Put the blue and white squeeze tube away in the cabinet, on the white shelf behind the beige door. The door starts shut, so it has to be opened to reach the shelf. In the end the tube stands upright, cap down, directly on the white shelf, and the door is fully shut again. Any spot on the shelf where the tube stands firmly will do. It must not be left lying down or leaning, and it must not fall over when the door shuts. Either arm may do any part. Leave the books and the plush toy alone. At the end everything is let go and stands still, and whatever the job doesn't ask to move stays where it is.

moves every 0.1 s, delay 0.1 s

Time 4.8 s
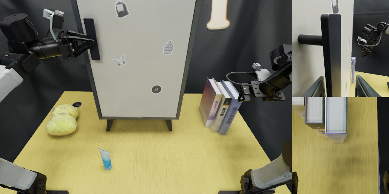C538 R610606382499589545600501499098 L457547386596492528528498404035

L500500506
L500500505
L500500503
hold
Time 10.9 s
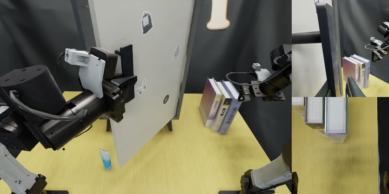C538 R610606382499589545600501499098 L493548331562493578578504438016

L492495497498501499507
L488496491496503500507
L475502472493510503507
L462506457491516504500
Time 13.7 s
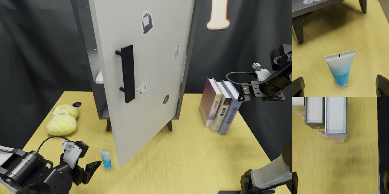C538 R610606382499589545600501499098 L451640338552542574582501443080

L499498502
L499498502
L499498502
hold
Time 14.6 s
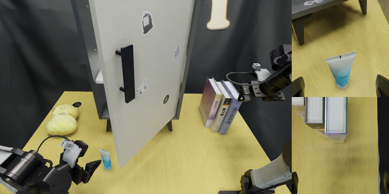C538 R610606382499589545600501499098 L451640338552542575582501443080

L513521509
L521527510
L525529510498503498505
L528527508498504497505
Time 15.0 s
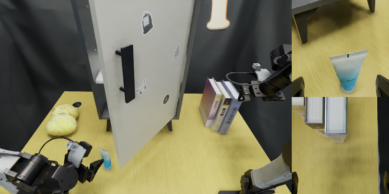C538 R610606382499589545600501499098 L452648343547541578585505447081

L528519507497505494500
L526514507497506493500
L523509507498506492490
L521508506498506492490
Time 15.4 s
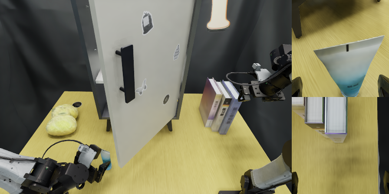C538 R610606382499589545600501499098 L455658348545543578585507447082

L519507504498506493488
L517504503498505494494
L516500501499505494494
L514499499499504495500
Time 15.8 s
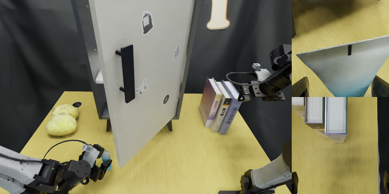C538 R610606382499589545600501499098 L457661350547543577584505446069

L511498498499504496500
L509498497498503496500
L507499497498503497500
L507500497498503498500
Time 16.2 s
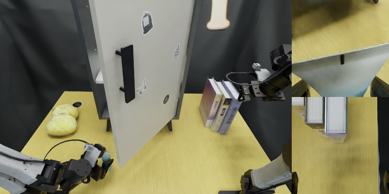C538 R610606382499589545600501499098 L459661351549541577584503445067

L506500497498503498500
L505500498
L503500498
L502500499
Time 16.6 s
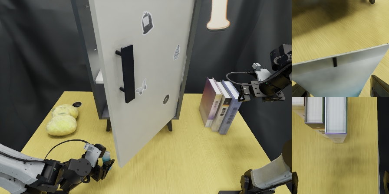C538 R610606382499589545600501499098 L460661350551542575583501444067

hold
hold
hold
hold
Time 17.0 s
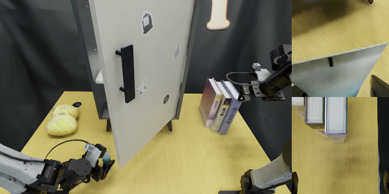C538 R610606382499589545600501499098 L461661350552542575582501443067

L500500500501500500495
L500500500501500500495
L500500501500499500490
L499500500500499500490
L499500500500499500490
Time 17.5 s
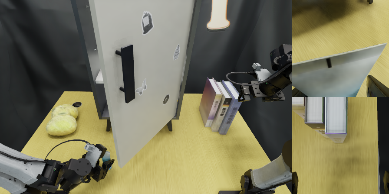C538 R610606382499589545600501499098 L461661350552542575582501443057

L499500500500499500490
L499500501500499500490
L499500501500499500490
L499500501500500500490
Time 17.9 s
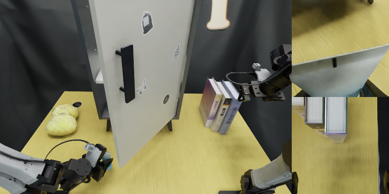C538 R610606382499589545600501499098 L461661350552542575582501443044

L499500500500500500495
L499500500500500500495
L499492500500500500495
L499485500500500500505
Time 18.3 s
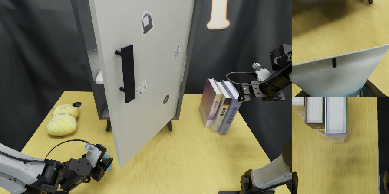C538 R610606382499589545600501499098 L461661350552542575582501443043

L500465503
L504446506500499499500
L506430513500498499500
L504428516500498502500
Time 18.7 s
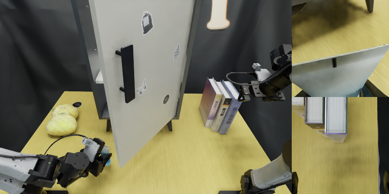C538 R610606382499589545600501499098 L461650351551540576583498445043

L501432519499498505500
L501434518499499506500
L502433519499500506500
L503433520499500506500
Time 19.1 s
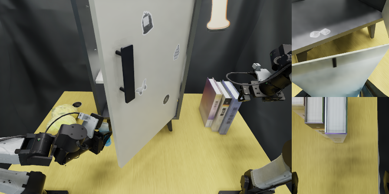C538 R610606382499589545600501499098 L462624359547539580587497450043

L504434521498500505500
L504433522498500504500
L505433524499500504500
L505433526499500504500
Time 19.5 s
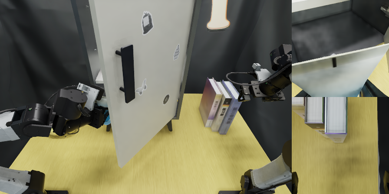C538 R610606382499589545600501499098 L464601368542540582589498455043

L506436529499499503500
L507437532498498503500
L507451532498498503500
L506464531498498503500
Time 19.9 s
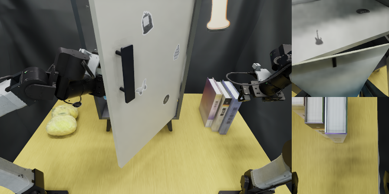C538 R610606382499589545600501499098 L466578380536540584592499461043

L504482522498500503500
L503490515498501503500
L503493506
L503492501
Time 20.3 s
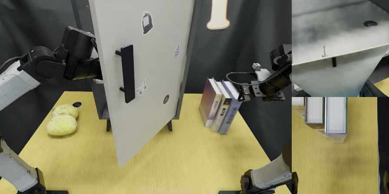C538 R610606382499589545600501499098 L467573388531543585594501465043

L503492499501503499500
L503492499502503498500
L503491500502503498500
L503491500502503497500
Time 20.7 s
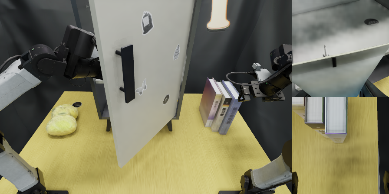C538 R610606382499589545600501499098 L467573388531544584593502464043

L503491500502502497500
L502491500502501497500
L501491500502500497500
L501493500
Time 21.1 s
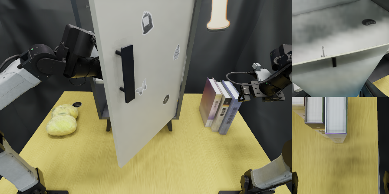C538 R610606382499589545600501499098 L467572388533544584593502462043

L501497500
hold
hold
hold
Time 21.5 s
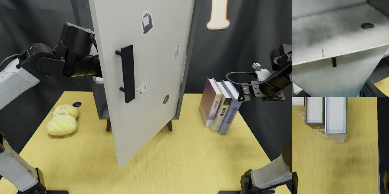C538 R610606382499589545600501499098 L468570388534542584593501462043

hold
L502502508
L505502516
L512503531
L518505544
L522507549
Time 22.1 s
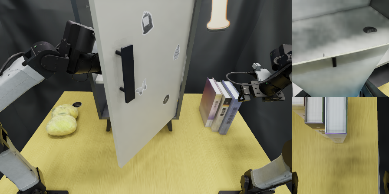C538 R610606382499589545600501499098 L469570395532541585594500465043

L524508549499503501500
L522509542500504501500
L519509536500504500500
L514510524500503501500
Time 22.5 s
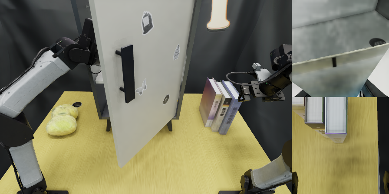C538 R610606382499589545600501499098 L475573411532542585594500465043

L511509516
L507507508
L504505505
L503506504
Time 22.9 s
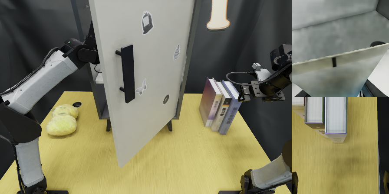C538 R610606382499589545600501499098 L478574414533542585593500464043

L502508503
L502508502
L501508502
L501507502
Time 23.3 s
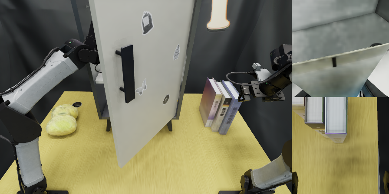C538 R610606382499589545600501499098 L478574414533541585593500464043

L501506502
L500504501
L501503501
L501503500
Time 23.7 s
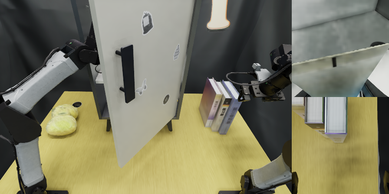C538 R610606382499589545600501499098 L478576414533542584593501463043

hold
hold
R489500502502496499495 L500500500500500500532
R478500504503493497495 L500501500500500500532
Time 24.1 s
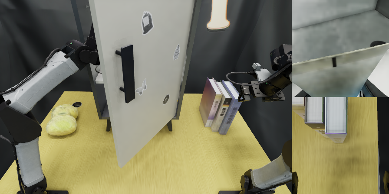C538 R610606382499589545600501499098 L478576415533542584593501463049

R456500505508486495485 L500501500500500500520
R441498505512481494488 L500502500
R433495501516480495482 L499502499
R433491499518481496488
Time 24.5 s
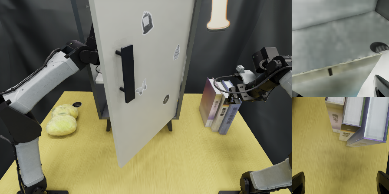C538 R594608382493587548598497520080 L479576415534542584593501463074

R435491494519483499482 L496500492
R436490491520483502488 L494498485
R438489484520484505482 L487492470
R440487480520484507488 L480481456
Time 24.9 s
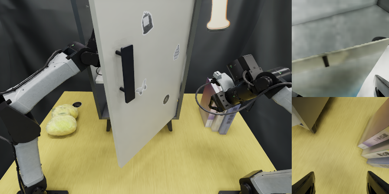C538 R570608377480579557589490545057 L478579414533545583593502463074

R441485473519484511482 L472475442504502496500
R443485470517485513488 L466476435504503496500
R446484465516485516482 L458483432505505495500
R447483462514486518488 L458486432506506495500
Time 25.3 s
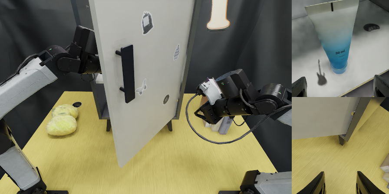C538 R550607364459568560575488565034 L470575397537543583591502458074

R450483458512486521483 L454490435508508494500
R451480455510486523489 L452488438510509493500
R452479454508487525487 L447487445514510491500
R451477454507487527493 L445485448516512490500
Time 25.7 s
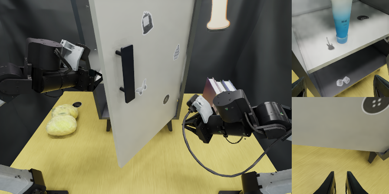C538 R531607344433553552557491582010 L451573373547532582587500450074

R443477469506491527491 L452485458516512490500
R436475483506495527500 L460485466515511491500
R438475501506500525500 L479488475512511494500
R443477509507501523500 L494495482508512497500
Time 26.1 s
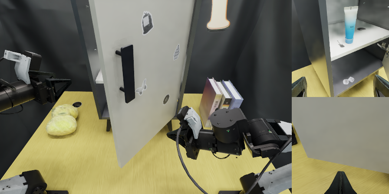C538 R516605336420538546549496587000 L432569362552514584585498448074

R460481510507501518500 L506498488504512499500
R474475509506501517500 L510497490502511500500
R486475507504501513500 L510495491502509499500
R493482505503501509500 L507496493502506499500
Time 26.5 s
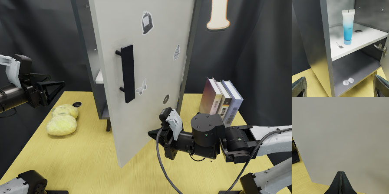C538 R503605337416526547549499587000 L431569360557511582582500443074

R496489503502501505500 L504496495502504499500
R498491503502501504500 L503496496502503499500
R498493503502501503500 L502497497
R499494503502501503500 L501498498
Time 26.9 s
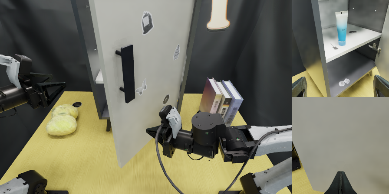C538 R502602338415522548549500587000 L433568359561509579579500439074

R499496503
R500498502
hold
R500502501
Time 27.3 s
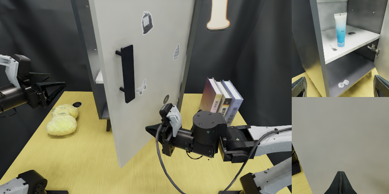C538 R501600338414519548549500587000 L433568358561508579579500439074

R500502501
R500502501
hold
hold
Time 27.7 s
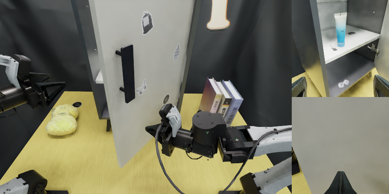C538 R501601338415519549550499587000 L433568358561508579579500439074

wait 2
R490500509
R479500517
R474499519500500500500
R474489513500499502500
R477480508500500505500
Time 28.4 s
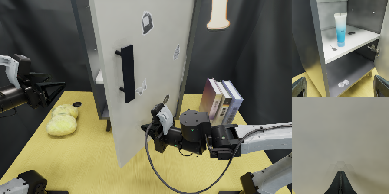C538 R497607345418524552553497585000 L433568358561508579579500439074

R478477509500502506500
R478480512501504506500
R477480515500506506500
R479481517500506507500
